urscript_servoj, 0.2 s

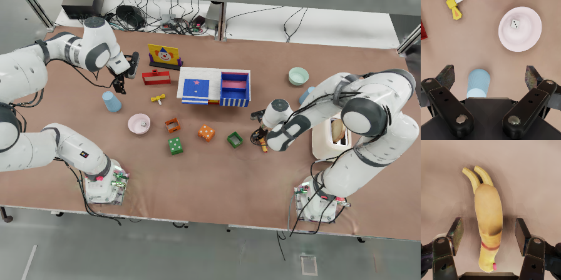R joints 41 8 4 -161 -4 170 26, 248 -261 17, -1 0 -100, 41 -91 0, 60. L joints -28 -31 10 -151 6 122 68, 357 432 265, 0 1 -100, -100 -2 0, 85. Camera -292 -4 1190, 40 2 -92, 8 -100 2
servoj([0.7200, 0.1376, 0.0627, -2.8132, -0.0696, 2.9683, 0.4610]) # right
rq_move(74) # right
servoj([-0.4837, -0.5356, 0.1776, -2.6374, 0.1111, 2.1263, 1.1887]) # left
rq_move(1) # left

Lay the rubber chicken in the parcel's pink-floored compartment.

servoj([0.7271, 0.1319, 0.0520, -2.8196, -0.0931, 2.9743, 0.4702]) # right
rq_move(195) # right
rq_move(0) # left
